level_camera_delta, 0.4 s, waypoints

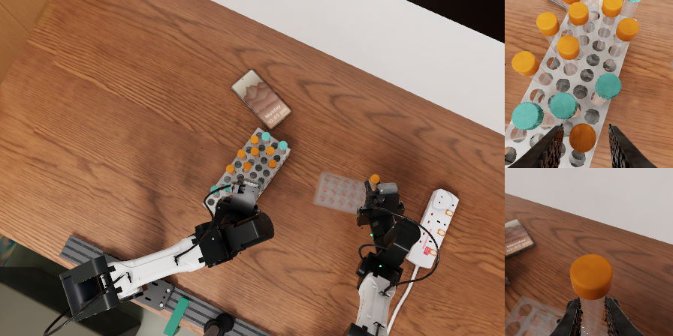R 282 1311 200, -10 35 93, 99 -1 12, 15. L -19 1319 168, 20 74 64, 96 -3 -27, 32. Camera 1470, 0 98 18, 100 0 0

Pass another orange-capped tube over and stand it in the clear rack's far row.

R501523502496498500495 L500520500497501506499
